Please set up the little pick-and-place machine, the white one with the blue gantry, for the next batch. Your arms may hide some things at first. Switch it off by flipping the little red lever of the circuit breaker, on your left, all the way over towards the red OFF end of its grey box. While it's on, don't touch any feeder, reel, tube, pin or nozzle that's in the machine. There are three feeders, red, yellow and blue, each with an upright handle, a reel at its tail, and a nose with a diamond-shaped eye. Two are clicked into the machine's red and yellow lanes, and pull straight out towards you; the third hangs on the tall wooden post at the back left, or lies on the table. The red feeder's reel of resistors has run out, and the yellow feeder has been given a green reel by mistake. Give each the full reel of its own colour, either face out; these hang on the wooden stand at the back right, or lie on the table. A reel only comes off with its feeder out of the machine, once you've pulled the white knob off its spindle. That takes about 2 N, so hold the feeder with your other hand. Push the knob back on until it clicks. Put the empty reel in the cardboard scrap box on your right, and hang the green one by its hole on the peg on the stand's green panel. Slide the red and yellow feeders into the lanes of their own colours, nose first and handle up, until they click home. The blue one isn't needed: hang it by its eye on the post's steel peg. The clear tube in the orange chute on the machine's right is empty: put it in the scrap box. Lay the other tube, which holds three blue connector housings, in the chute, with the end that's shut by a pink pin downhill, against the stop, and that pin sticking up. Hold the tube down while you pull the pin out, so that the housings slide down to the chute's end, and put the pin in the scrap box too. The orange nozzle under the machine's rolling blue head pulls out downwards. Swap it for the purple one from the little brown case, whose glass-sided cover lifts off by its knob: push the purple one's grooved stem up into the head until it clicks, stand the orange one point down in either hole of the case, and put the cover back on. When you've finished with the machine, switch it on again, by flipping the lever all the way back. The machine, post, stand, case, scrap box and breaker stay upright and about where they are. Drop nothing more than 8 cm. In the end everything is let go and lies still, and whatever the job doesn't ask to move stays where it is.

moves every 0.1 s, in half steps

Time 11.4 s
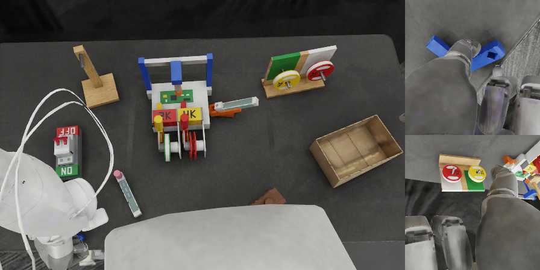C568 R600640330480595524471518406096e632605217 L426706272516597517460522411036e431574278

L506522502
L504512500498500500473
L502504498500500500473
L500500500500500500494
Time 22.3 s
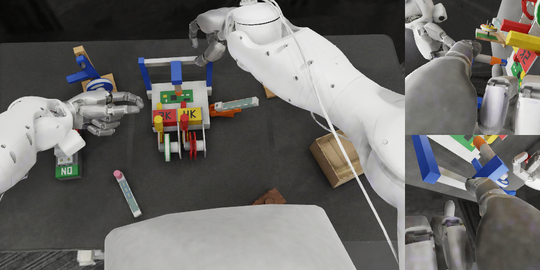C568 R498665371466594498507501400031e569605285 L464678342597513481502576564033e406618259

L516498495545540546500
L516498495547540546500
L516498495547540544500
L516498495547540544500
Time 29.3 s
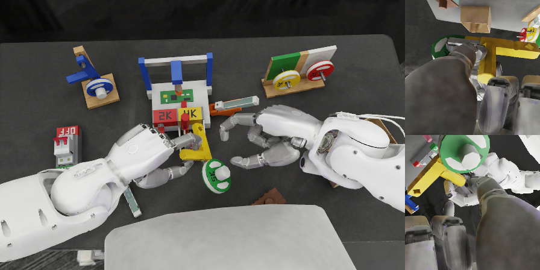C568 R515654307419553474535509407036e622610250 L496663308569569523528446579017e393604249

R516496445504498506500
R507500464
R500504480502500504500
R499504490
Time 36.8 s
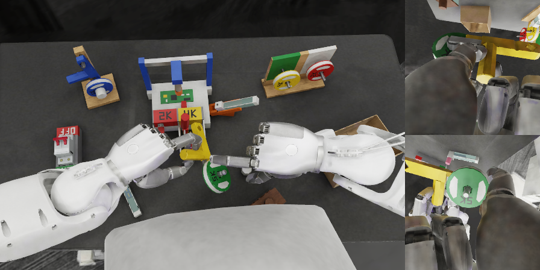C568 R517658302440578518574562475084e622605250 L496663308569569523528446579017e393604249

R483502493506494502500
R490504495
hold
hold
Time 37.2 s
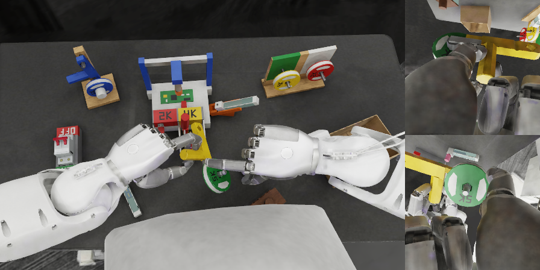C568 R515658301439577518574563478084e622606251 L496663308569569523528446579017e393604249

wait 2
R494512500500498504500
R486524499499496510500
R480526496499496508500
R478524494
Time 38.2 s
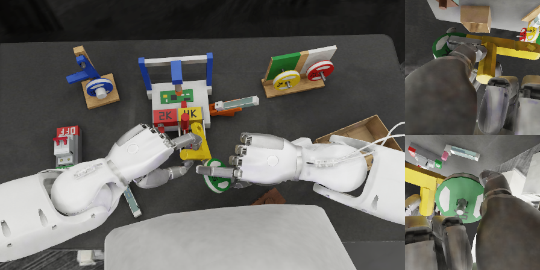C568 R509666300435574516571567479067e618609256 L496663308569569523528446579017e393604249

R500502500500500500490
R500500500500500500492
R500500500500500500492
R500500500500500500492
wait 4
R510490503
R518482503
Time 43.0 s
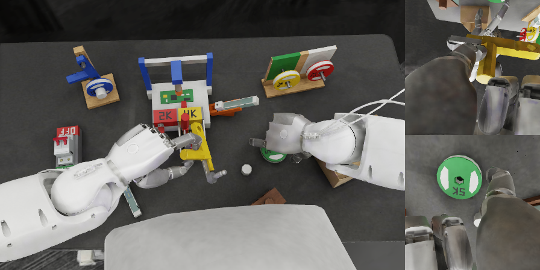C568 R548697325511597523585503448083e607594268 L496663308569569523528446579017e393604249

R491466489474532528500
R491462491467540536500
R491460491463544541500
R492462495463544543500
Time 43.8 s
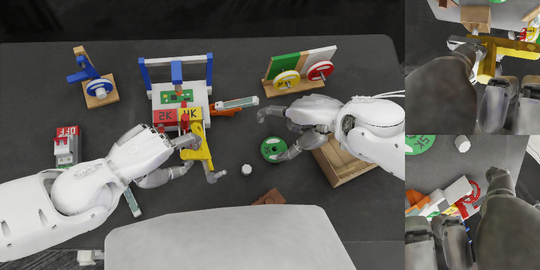C568 R542681325448583481531498405083e617601258 L496663308569569523528446579017e393604249

R497478514464544545500
R497482516464544545500
R499484518464544545500
R500488522464546545500
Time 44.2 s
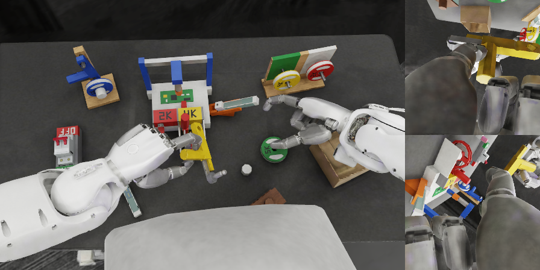C568 R541677328420558484505480402083e619606255 L496663308569569523528446579017e393604249

R502490524464546545500
R504494524465546543500
R504496526463546543500
R504500526463546543500
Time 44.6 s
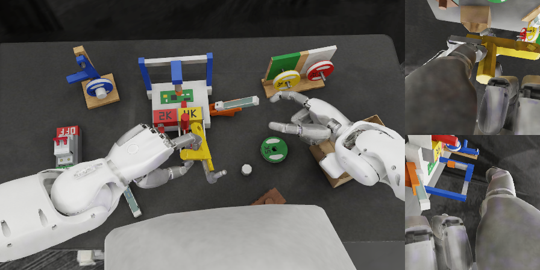C568 R542675334403524506483451414083e619612253 L496663308569569523528446579017e393604249

R506502529463546543500
R508504529463546543500
R508506529463544541500
R508510529461544541500
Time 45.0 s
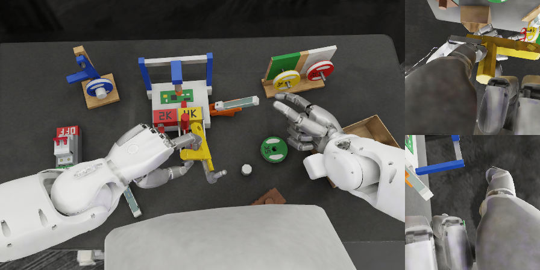C568 R544675342409495542478420444083e619617252 L496663308569569523528446579017e393604249

R510512529459544541500
R512514529459542541500
R514516529457542543500
R516520527457542543500
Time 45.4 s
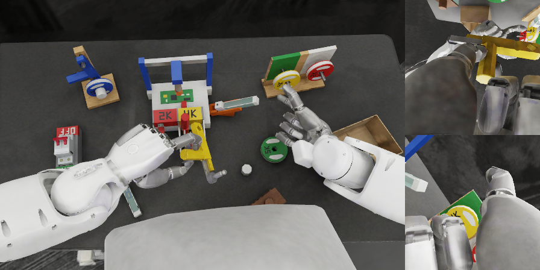C568 R548678349432488572495402479083e617621253 L496663308569569523528446579017e393604249

R518524525457540541500
R518524523461534537500
R517524519465528533500
R515522515474522528500
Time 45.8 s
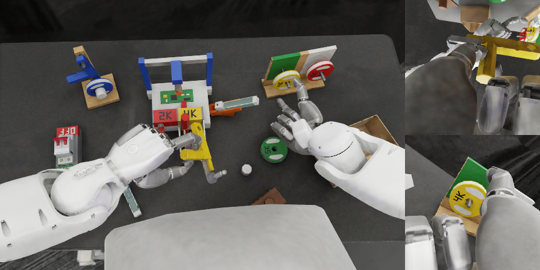C568 R552683354455495589521402505083e615624254 L496663308569569523528446579017e393604249

R513520511478518522500
R511518509485512515500
R510514507489506509500
R510514507494502506500
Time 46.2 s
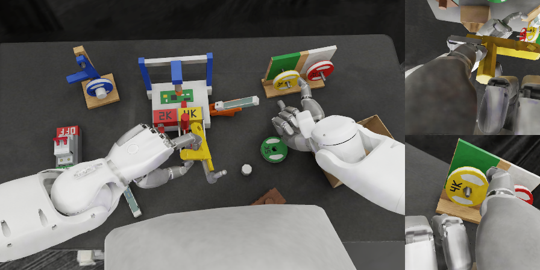C568 R555687356463501593532406513083e614625255 L496663308569569523528446579017e393604249

R509514509
R504508504
hold
hold
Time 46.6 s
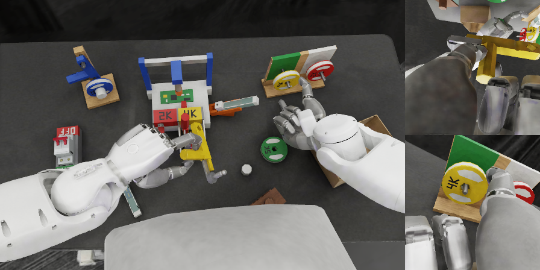C568 R555688357463501593532406514083e613626255 L496663308569569523528446579017e393604249

hold
R497502514502500500500
R496502528
R496500532
R494500532502500500500
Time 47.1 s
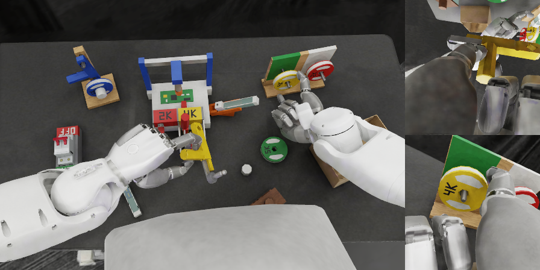C568 R555689362463500593532406513083e610626258 L496663308569569523528446579017e393604249

R492500525
R492498521
R497500512500500500469
R500500504500500500469
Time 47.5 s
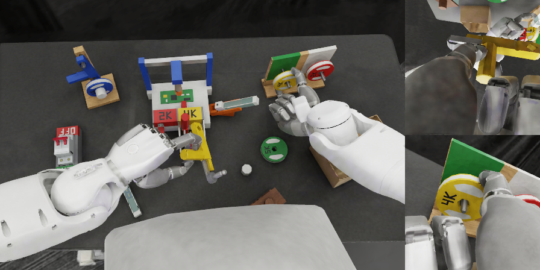C568 R554689366463499593532406512066e608627260 L496663308569569523528446579017e393604249

R502500500500500500490
R500500500500500500492
R500500500500500500492
R500500500500500500492
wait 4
R503500486
R506498474
R511498465
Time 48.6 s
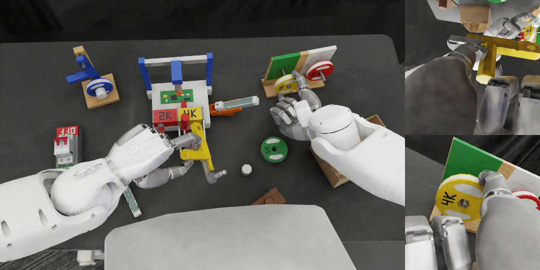C568 R554688362463499593532406512065e610627258 L496663308569569523528446579017e393604249

R511498459
R511498465
R508496473
R496478478504498494490
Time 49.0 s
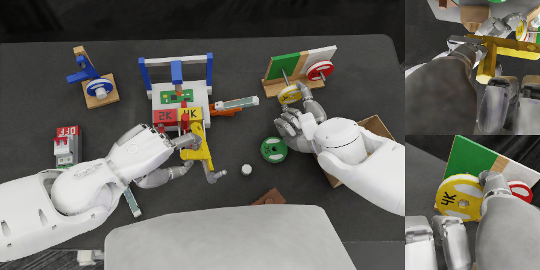C568 R555687355462499593531406512065e614625254 L496663308569569523528446579017e393604249

R486462479507494490490
R474442476518484475490
R466426471529476460490
R460422467536470455490
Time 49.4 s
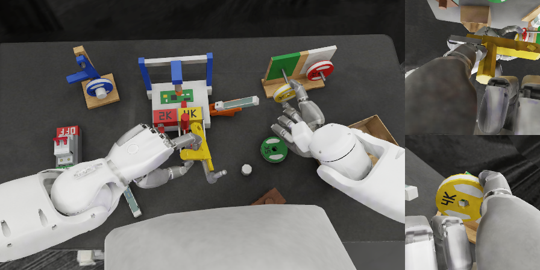C568 R548674349448494585508400498065e618620251 L496663308569569523528446579017e393604249

R459424465540468451490
R461434463544468449490
R465444461544468451490
R469454462546466453490
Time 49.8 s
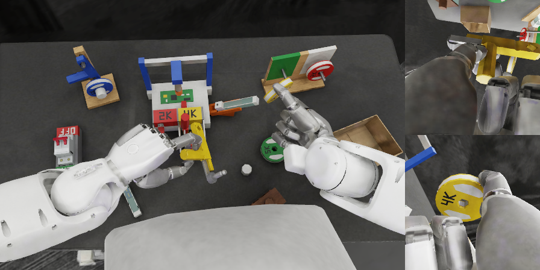C568 R540660341425493566476410463065e621615249 L496663308569569523528446579017e393604249

R471462462548466453490
R473470460547466457490
R475476458547466457490
R477482458549466458490
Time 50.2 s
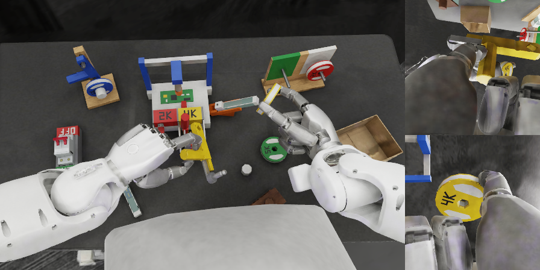C568 R533654331409501542465443426065e623611247 L496663308569569523528446579017e393604249

R479486460551464460490
R479492460551464462490
R481496458549464462490
R483498459549462462490
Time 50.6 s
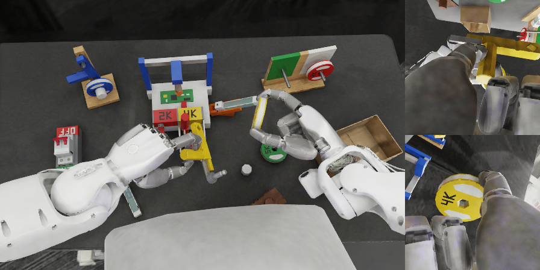C568 R528652322403518518479486403065e624608246 L496663308569569523528446579017e393604249

R483500461551462464490
R483504461553462464490
R483506461553460464490
R483508463551460466490
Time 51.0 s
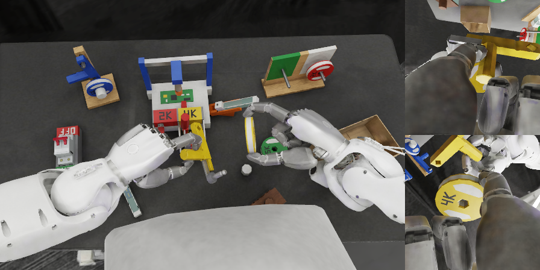C568 R525653313409542501511528405065e624605248 L496663308569569523528446579017e393604249

R483508463551460468490
R481508464551460468490
R480510466551460468490e493492514
R482510473544464473490e493494514
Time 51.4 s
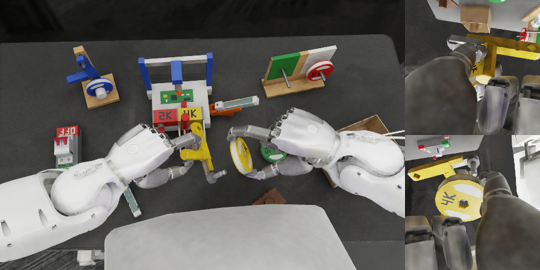C568 R521656305423563496548553430065e622602251 L496663308569569523528446579017e393604249

R484510479538468477490
R485506485531474482490
R487506489525478486490
R488506493517486491490
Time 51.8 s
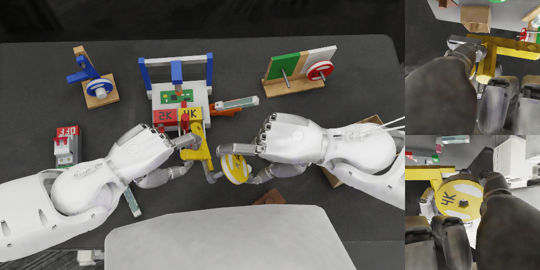C568 R518658302433574497566559453065e620600254 L496663308569569523528446579017e393604249

R492504497510492495490
R496502500506496496490
hold
hold
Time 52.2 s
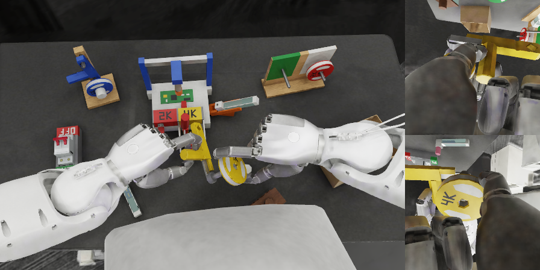C568 R517658302434575498568559457065e619599255 L496663308569569523528446579017e393604249

hold
R496506498500500502490
R492512495500500504490
R490514495
R490512497500502502490
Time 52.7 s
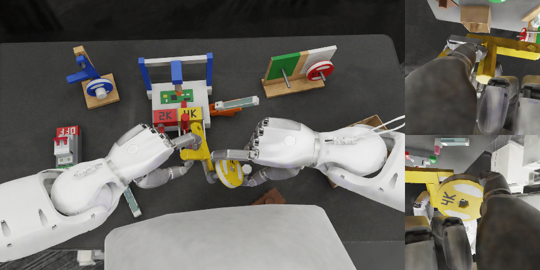C568 R515660301433574499567560457065e618600257 L496663308569569523528446579017e393604249

R490512497
R488512497
R490508499
R492506497
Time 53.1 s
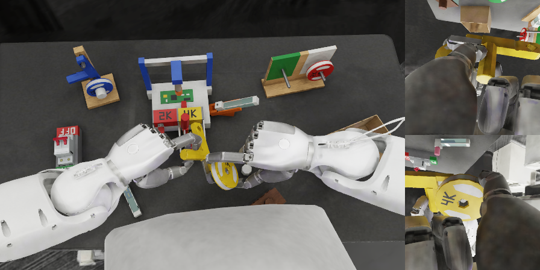C568 R513662300432574499567560456065e617601258 L496663308569569523528446579017e393604249

R496504498
Re495494508
Re496492506
hold
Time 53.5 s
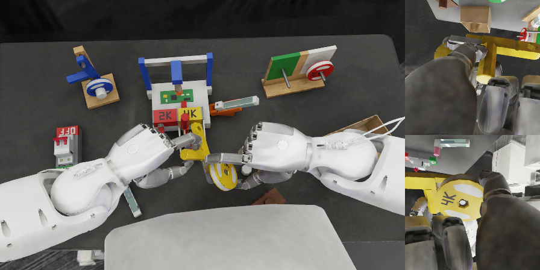C568 R513663300432574499567560456065e616600259 L496663308569569523528446579017e393604249

hold
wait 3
R494506500
R486512499
R484514497
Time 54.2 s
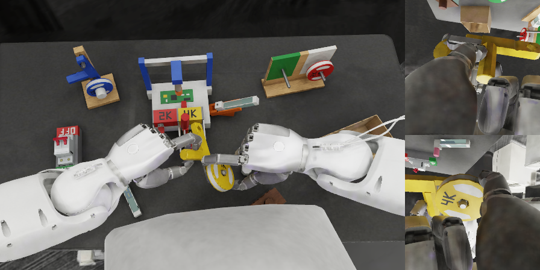C568 R511664300432574499567560456065e615601261 L496663308569569523528446579017e393604249

R486512497
R494508498500498500524
R500502500500498500524
R500500500500500500514
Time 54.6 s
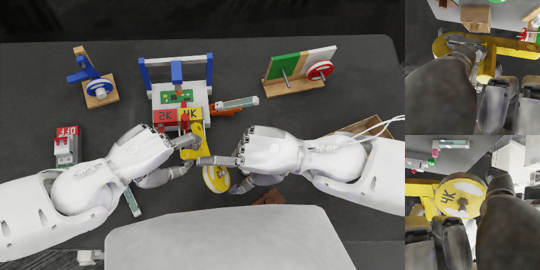C568 R510666300432574498567560457083e614602262 L496663308569569523528446579017e393604249

hold
hold
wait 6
R510490503 L500500500497502492490
R522480506 L500502500495504484490
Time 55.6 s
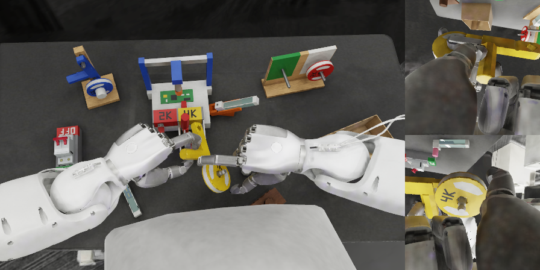C568 R511664300432574498567560457084e615601261 L496663308572566521526445580017e393605249

R529472508 L500502498497504484490
R534468507 L502500498499504486490
R529486510496506496500 L502500498499502492490
R525504514493510491500
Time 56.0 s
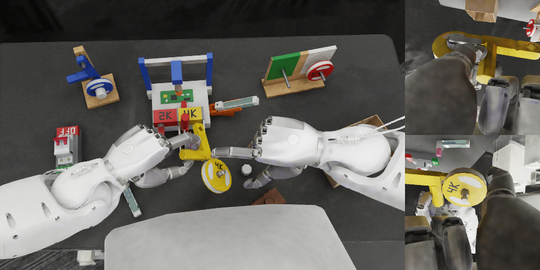C568 R518660302434575499567558454084e619599256 L496663308578560519523445580017e394607249

R530534522487514485489
R536560531482520479489
R537588535474526470469
R539610535471530466474
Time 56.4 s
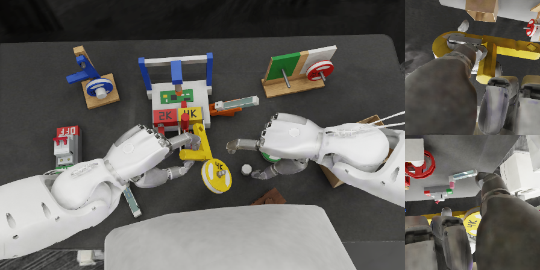C568 R526676309449586496566536434051e617599258 L496663308578560519523445580017e394607249

R534604531471528466486 Le497510492
R530594528468526468494 Le497512490
R520578522474520474500 L498504498
R511564513480516478500
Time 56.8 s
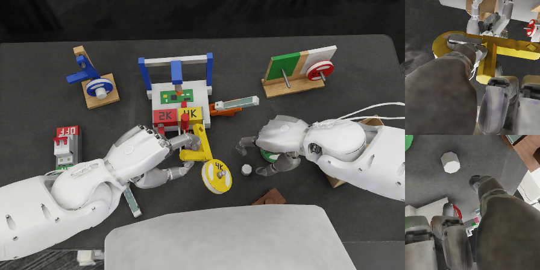C568 R531693314466593486559509419041e610602266 L496663308578560519523445580017e394608248

R502544504489510487500
R496528500494504496500
R498514500
hold
